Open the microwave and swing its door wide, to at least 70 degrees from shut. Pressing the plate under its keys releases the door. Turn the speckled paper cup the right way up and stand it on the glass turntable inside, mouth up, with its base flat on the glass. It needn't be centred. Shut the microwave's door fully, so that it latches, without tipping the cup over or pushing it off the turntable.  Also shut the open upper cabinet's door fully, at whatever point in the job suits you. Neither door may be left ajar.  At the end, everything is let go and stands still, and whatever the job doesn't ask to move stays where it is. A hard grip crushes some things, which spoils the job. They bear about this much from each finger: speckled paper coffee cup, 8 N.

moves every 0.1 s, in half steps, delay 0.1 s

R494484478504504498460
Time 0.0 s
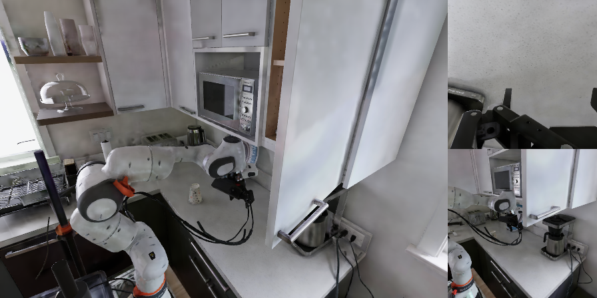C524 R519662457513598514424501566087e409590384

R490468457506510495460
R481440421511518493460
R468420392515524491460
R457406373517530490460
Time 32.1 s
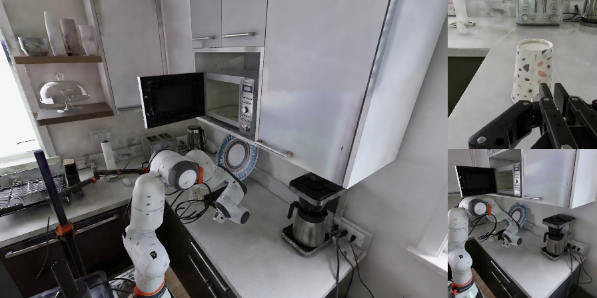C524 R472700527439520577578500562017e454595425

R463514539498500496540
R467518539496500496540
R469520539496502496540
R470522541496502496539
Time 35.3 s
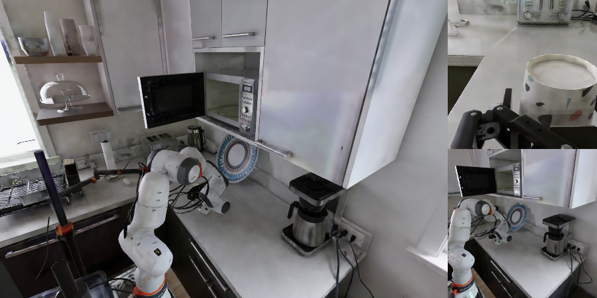C524 R450706552439521577579500562087e452599437

R502496496
R500496496
R500496498
R498496498
R498496498
R498496498
R498498496
R500498496
R500498496
R500498496
R498498496
R498498496
R498498496
R501498490500498500485
R505498484500498500485
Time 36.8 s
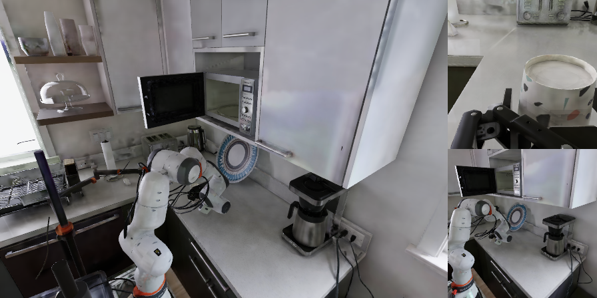C524 R451706552440521577579500562085e452599437

R505506484500498500488
R501512486
R499514488
R497518490
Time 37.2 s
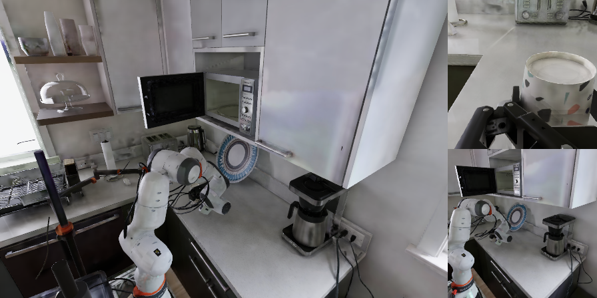C524 R452706551440521577579500561072e452599436

R497520494
R497522494
R500520496
R500520496
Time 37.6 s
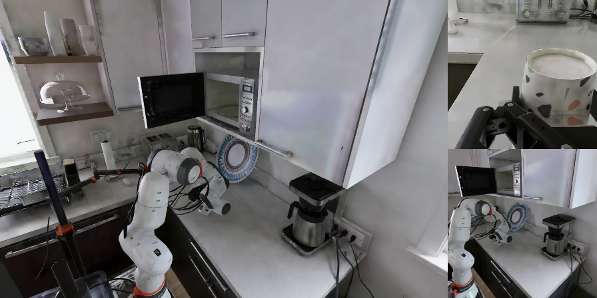C524 R451707551440522577579500561072e452599436

R500520496
R500520496
R500520496
R500518496
R500518498
R500518498
R500518500
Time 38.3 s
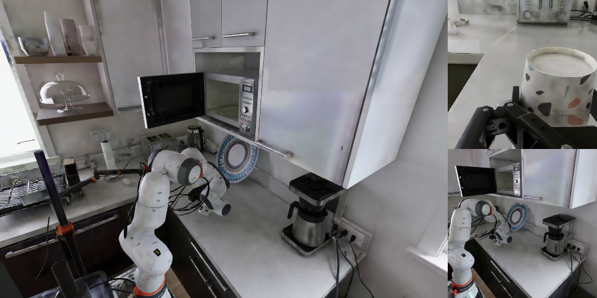C524 R451707551440520577579499562072e453600437

R500516500
R500516500
R500516500
R500486500
R500454500
R500412500
R500368500
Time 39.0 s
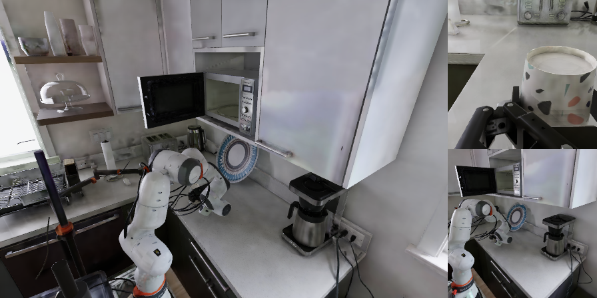C524 R451707551439520577579499562072e452599436

R500348498
R495346494
R493386491
R489430487
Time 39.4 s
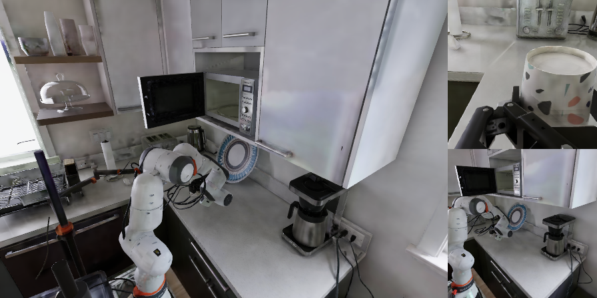C524 R453690552439519577578498563072e447594430

R489468485494502503500
R489486487494502503500
R491490491494502503500
R493486495
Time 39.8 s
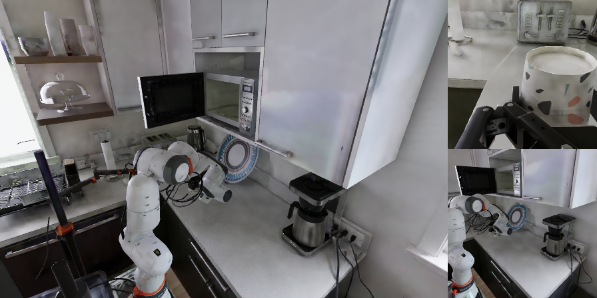C524 R452685551439520577578499563072e443592426

R496484498
R498486500
R498494500
hold
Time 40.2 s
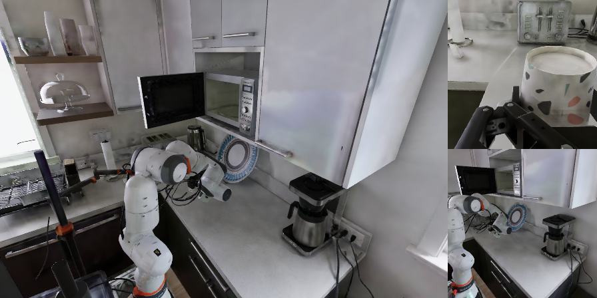C524 R452683550439520577579500562072e442591424

R500504500
R500506502
R500504502
R502504502
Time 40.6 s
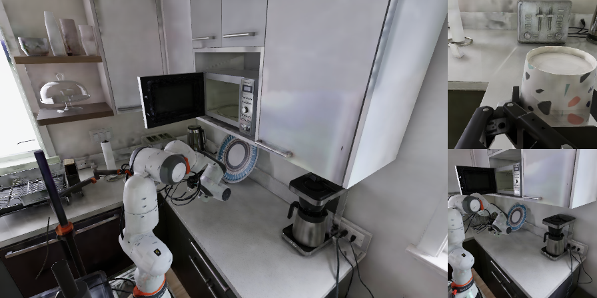C524 R451683550440521577579500562072e441591424

R502504502
R502504502
R502504502
R502504504
R502502504
R502502504
hold
hold
R502498504
R502498504
R502498504
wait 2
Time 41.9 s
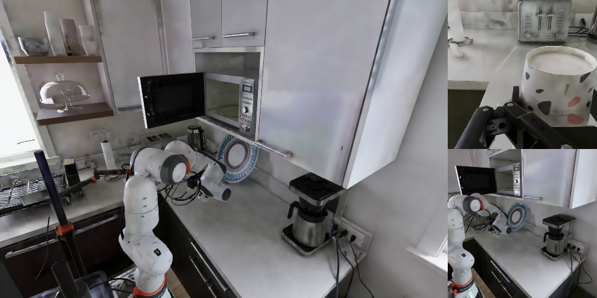C524 R451684550440521577579500562072e442591424

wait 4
R498500498e500500500
R494500497500496498500e498500498
R487500493498492496500e498498498
R479502490495488494500e494498497
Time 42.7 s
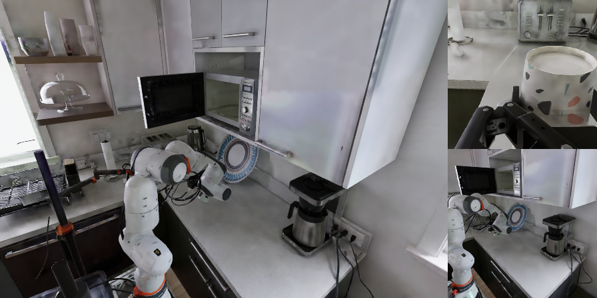C524 R451684550439521576578499563072e442591424

R471500487495486492500e491496495
R462500483493482491500e487496491
R456500478491478489500e483494487
R451498472489476487500e478492484
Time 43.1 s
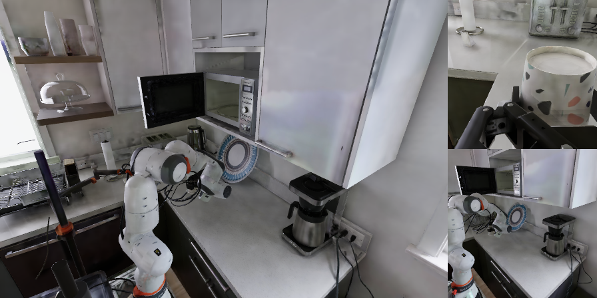C524 R448686548434527571572496569072e441591424

R449496464485474485500e474490480
R448494458482472482500e472488474
R450494452482470478500e469486471
R453496448482470474500e467486467
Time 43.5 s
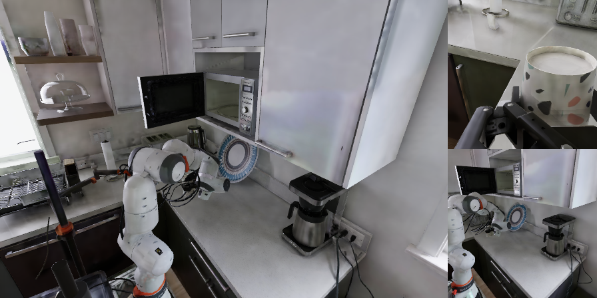C524 R440688544427537557560494580072e440591424

R459498443481468472500e467486467
R467500441479468468500e467486465
R472502438479468464500e467488463
R480500438480468460500e466488461
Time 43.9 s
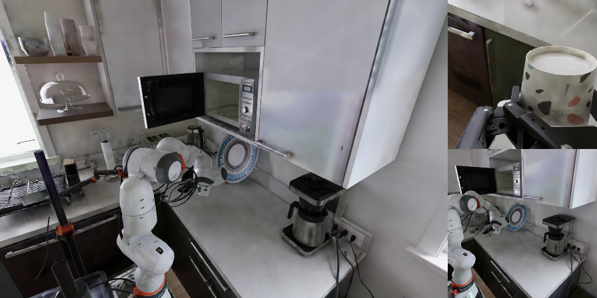C524 R435691536425554539542492591072e436590421

R488500437480468456500e466488459
R498498438482470453500e468488457
R509494441481470449500e470490455
R521488444483470447500e472490452
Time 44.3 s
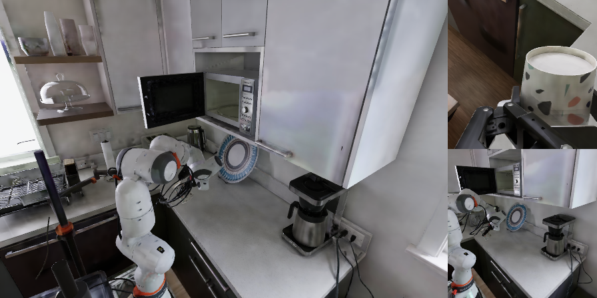C524 R434693526434573518520494598072e433588418

R534482449485472443500e474490452
R544474454489474441500e475492450
R553466459493474440500e477492448
R561456466494476438500e479494446
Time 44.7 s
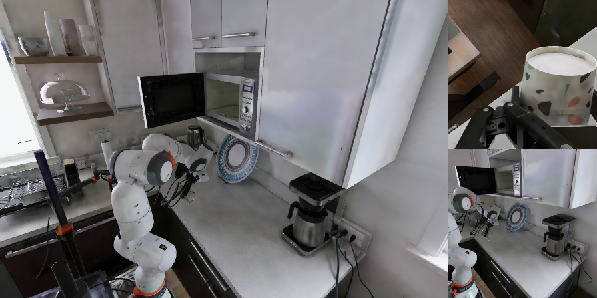C524 R441692519458591502500498600072e430587413

R568446474496476436500e483494445
R573436481500478436500e485496445
R574426491504480435500e489496445
R574414497506480435500e491498445
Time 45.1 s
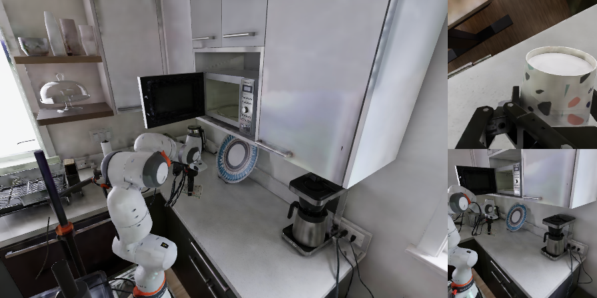C524 R453686516493600496484503599072e427587407

R573402506510482435500e495498444
R571390512512482437500e497500444
R568380518516482436500e499500444
R562370521519484438500e501502444
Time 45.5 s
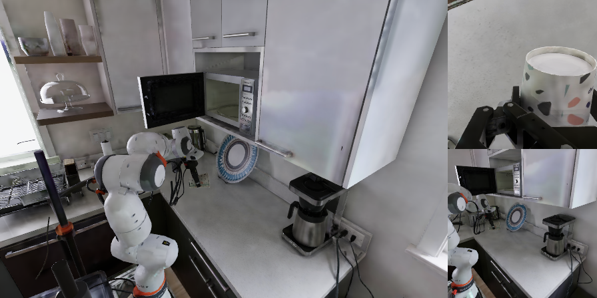C524 R466671518529596501474507596072e426586401

R554362525523484440500e505502445
R546356526525484442500e507504445
R539350527527484443500e511504447
R530346525527484445500e513506449
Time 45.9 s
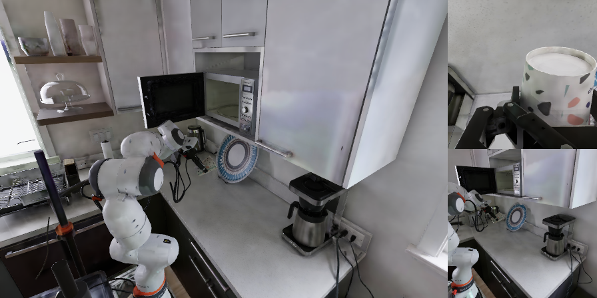C524 R476650524560579514467509594072e426587395

R520344526527484447500e516506450
R512344525530484449500e518506454
R504346522530484453500e518508456
R497350516530484455500e520508456
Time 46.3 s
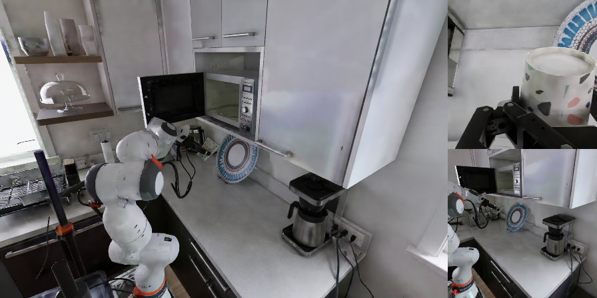C524 R481624529579553529461508592072e427587389

R491352513530484459500e522508458
R487356509529484461500e523510460
R482364506529484463500e523510464
R478372504527484465500e523510466
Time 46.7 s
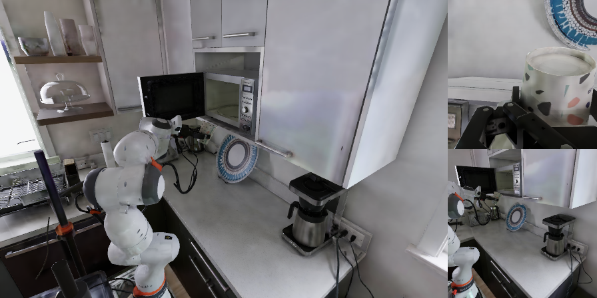C524 R480600532587526542456506589072e429588385

R476382500525484470500e525510468
R474392498524484474500e525510470
R476402496524484476500e524510472
R475412494522486478500e524508476
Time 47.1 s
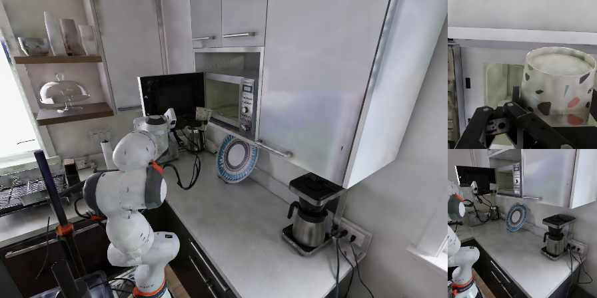C524 R476579532587503549451504587072e431589381

R477424492518488482500e522508478
R479436492517488486500e522508480
R481446494513488489500e520506482
R486458495511490491500e519506486
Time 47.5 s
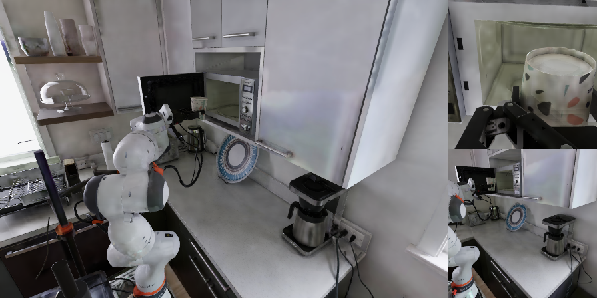C524 R473566531584487553447502585072e433590379

R490472497510492495500e517506488
R494486499506492497500e515504491
R498498500504494502500e513504493
R502504500502494504500
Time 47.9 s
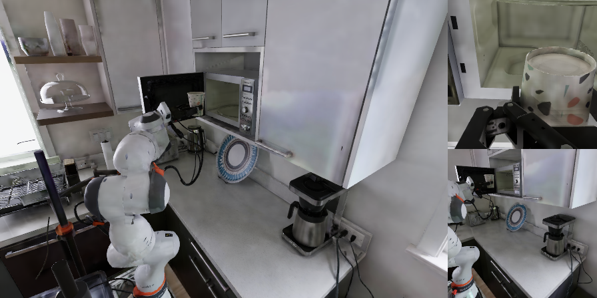C524 R471560530582480554445502584072e434590378

R502508502502494504500
R502508502500494504500
R502510502500494504500
R502508500
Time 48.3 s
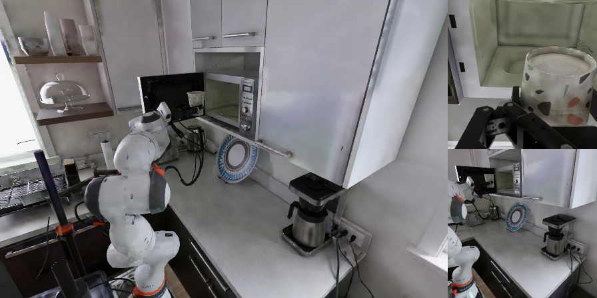C524 R471560530581480555445501583072e434590378

R500508498
R500506496
R498506496
R498506498
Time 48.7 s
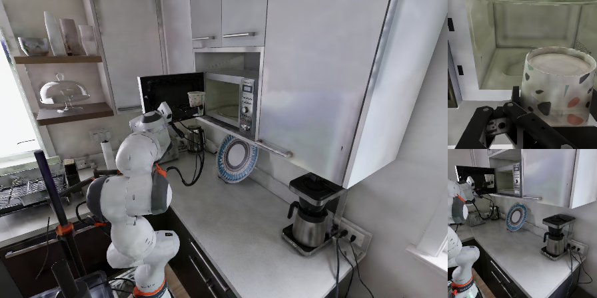C524 R471560531581481556443500582072e435591377

R500504498
hold
hold
hold
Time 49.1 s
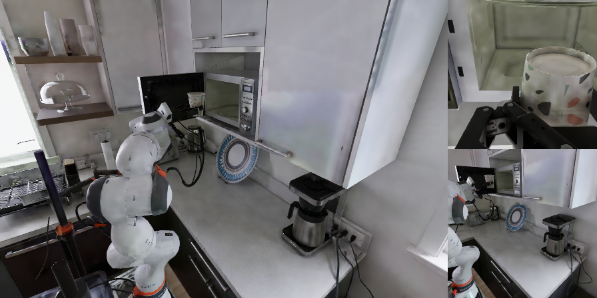C524 R471561530581481556443500582072e436591377

hold
R518500520
R538500539
R556500561
R567498578
R570492588
R569488594
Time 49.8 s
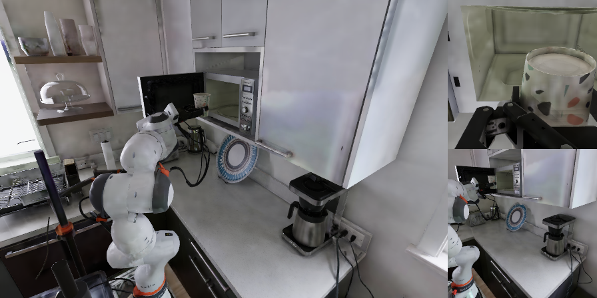C524 R478563535580482557442500582072e436590381

R569486596
R569484596
R573484594
R576484592
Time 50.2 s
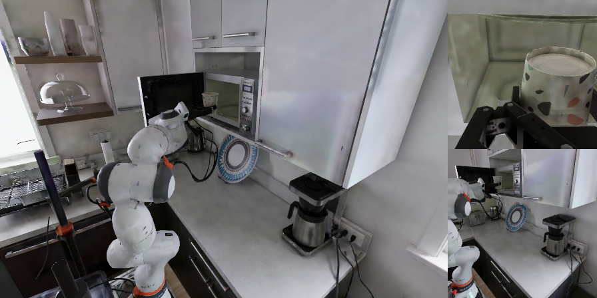C524 R488564546580483557442501582072e436588391

R568484582
R569486580
R571486580
R558484567
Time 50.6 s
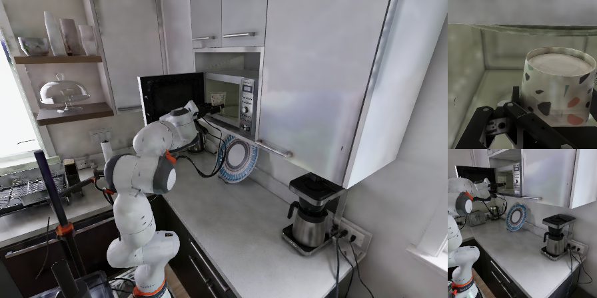C524 R499564555581483557442501582072e435587402

R558486567
R554486563
R554486561
R540486549
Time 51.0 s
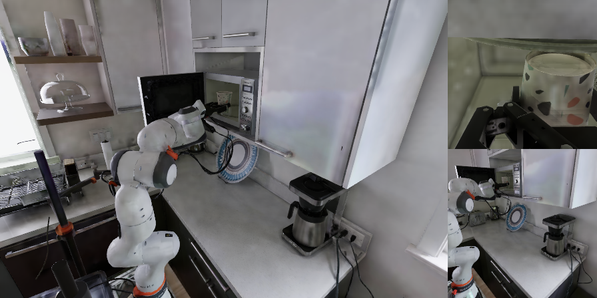C524 R507564561580482557442501582072e434587410

R534494545
R528498540
R525502538
R525502534
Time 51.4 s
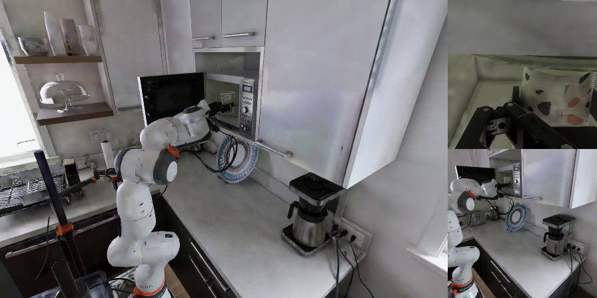C524 R511565565580482557443502582072e434588416

R521500530
R516502525
R510504521
R508506519
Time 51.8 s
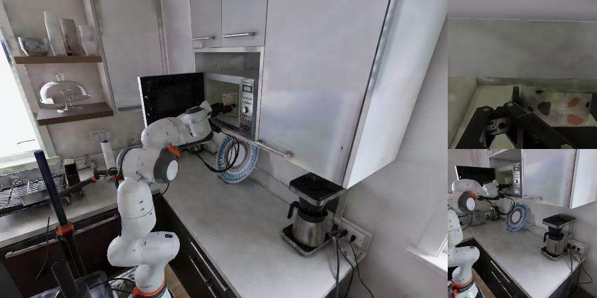C524 R514567567580482556443501582072e434589419

R506508518
R507506515
R507504513
R507504513
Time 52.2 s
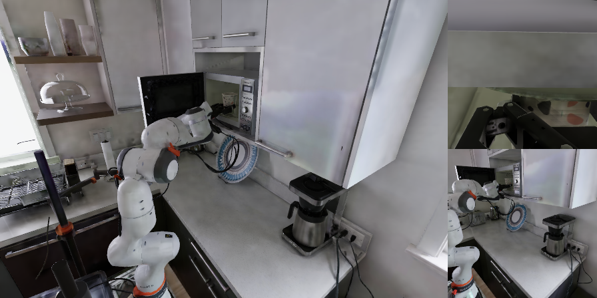C524 R514568568580482557443501582072e434589420

R507504513
R507504513
R507504513
R505504514
R505502512
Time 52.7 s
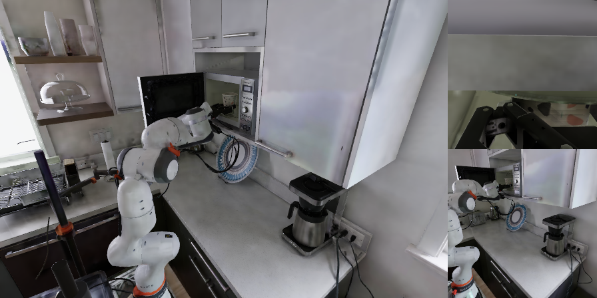C524 R514568568581482556443501582072e434589420

R501494508
R498488504
R496486500
R496490498
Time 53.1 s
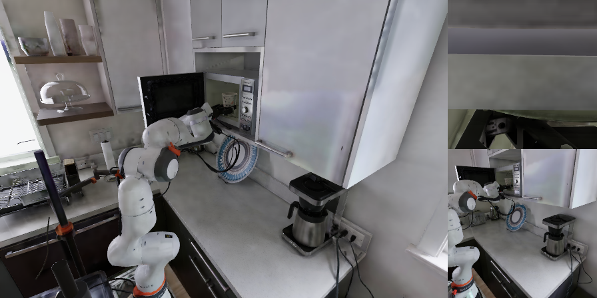C524 R515569570581481556443501582072e434589422

R498496496
hold
R500504496
R500504496
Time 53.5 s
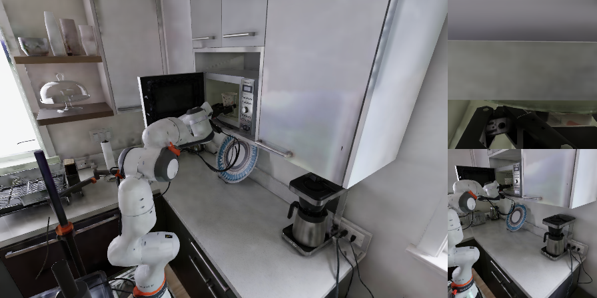C524 R515568570581481556443500582072e434589422

R498504496
R498504496
R500504496
R500504496
R500504496
R500504496
R500504496
R500504496
R500502496
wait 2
R500500498500502500515
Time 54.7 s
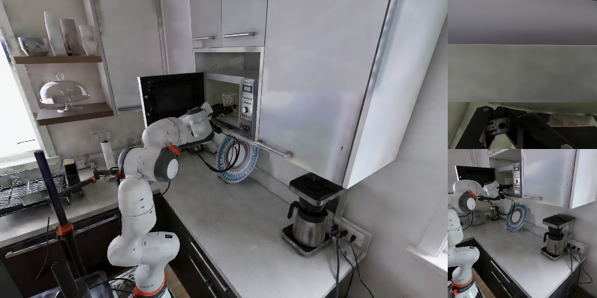C524 R515568570581481556443500582072e434589422

R498500500500502500515
R498500500500502500512
hold
hold
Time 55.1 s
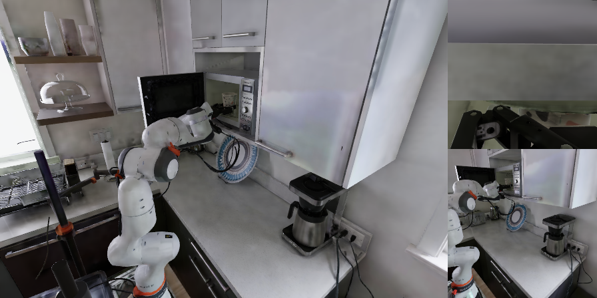C524 R514568570580481556443500582087e434589422

hold
hold
hold
hold
hold
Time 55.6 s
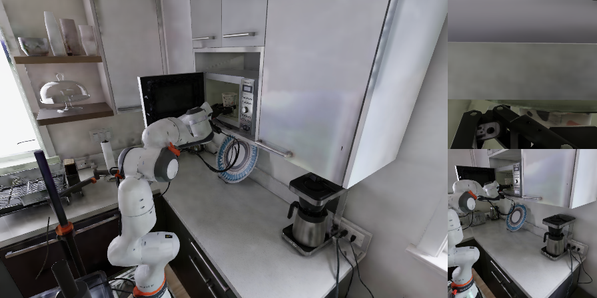C524 R514568569581481556443500582087e434589422

hold
R481498488
R459496474
R436494458
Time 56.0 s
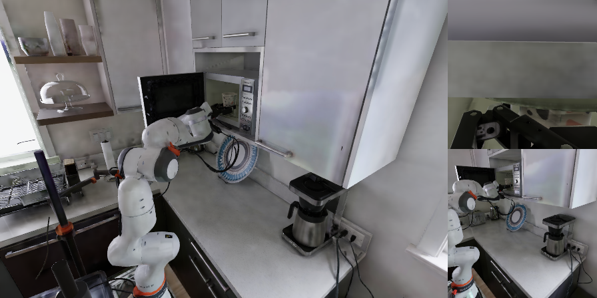C524 R514568569581481555444500583087e434589421

R423494445
R431494444
R435496442
R443498445
